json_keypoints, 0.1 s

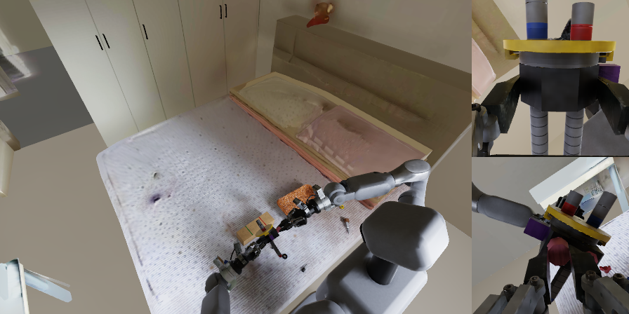R 346 64 499, 13 95 -27, 89 -23 -38, 21. L 361 123 462, 2 -92 39, -53 32 79, 64. Camera 41 520 1495, 56 -40 -73, -58 -81 0
{"right": {"points": [329.7, -50.3, 531.2, 327.5, 68.9, 506.4, 364.1, 59.3, 490.8]}, "left": {"points": [358.3, 234.1, 415.2, 338.7, 136.8, 494.7, 383.2, 110.1, 428.6]}}

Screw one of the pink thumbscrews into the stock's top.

{"right": {"points": [330.1, -50.1, 531.9, 337.1, 66.8, 503.5, 355.7, 61.5, 494.3]}, "left": {"points": [358.1, 232.8, 415.8, 343.0, 132.8, 488.0, 377.0, 111.9, 437.3]}}
